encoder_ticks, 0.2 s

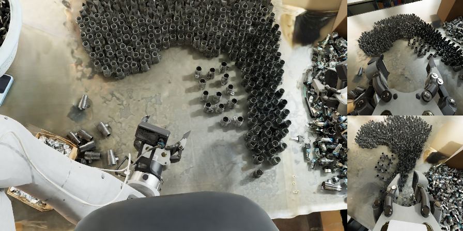R joints 69 -64 -122 -112 29 -24 -43, 472 -390 245, 80 34 -50, 40 -92 0, 32. L joints -22 -83 50 -127 -83 45 86, 395 -7 190, 89 -36 -27, -38 -92 -4, 99. Camera 181 -8 935, 31 -2 -95, -6 -100 0
2837,1317,658,774,2383,1773,1564,32,1802,1100,2619,608,1106,2557,3023,99

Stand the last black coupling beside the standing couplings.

2837,1317,658,774,2383,1773,1564,31,1781,1132,2650,569,1127,2546,3029,100
